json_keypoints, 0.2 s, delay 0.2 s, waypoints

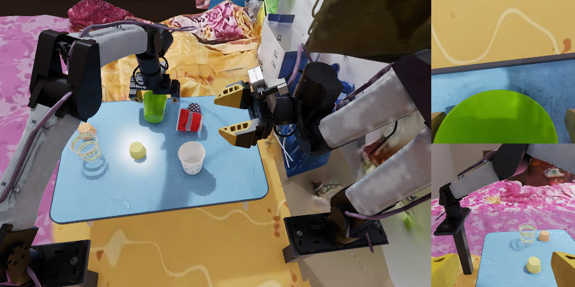R 212 -79 262, 0 100 -1, 100 0 -2, 73. L 469 77 34, 5 -1 -100, -9 -100 1, 94. Camera -101 -4 662, 52 -11 -84, -12 -99 6
{"right": {"points": [211.4, -198.6, 262.5, 165.3, -78.5, 262.8, 257.9, -78.6, 261.0]}, "left": {"points": [463.0, 78.4, 153.6, 464.1, 20.6, 34.1, 474.2, 133.9, 33.5]}}

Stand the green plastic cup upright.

{"right": {"points": [211.7, -198.7, 263.2, 165.5, -78.9, 262.3, 257.0, -78.5, 260.7]}, "left": {"points": [460.8, 82.9, 146.9, 460.4, 25.8, 26.9, 470.6, 139.3, 27.0]}}
